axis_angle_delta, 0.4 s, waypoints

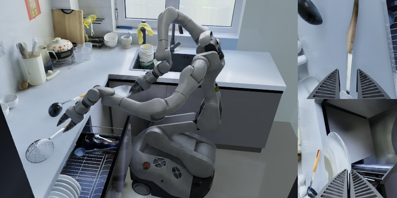R 298 79 77, 70 0 -71, -71 8 -70, 3. L 574 512 57, 66 16 -73, -75 14 -64, 41. Base. Camera -247 1573 1109, 22 -79 -56, -96 -27 0

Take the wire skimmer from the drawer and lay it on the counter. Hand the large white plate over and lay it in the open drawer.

right position: 0.0 0.0 0.0; gripper: 0.0
left position: -3.2 -4.0 3.4; rotation: -0.74 0.10 -0.67 7.9; gripper: 4.2
base: 0.0 0.0 0.0
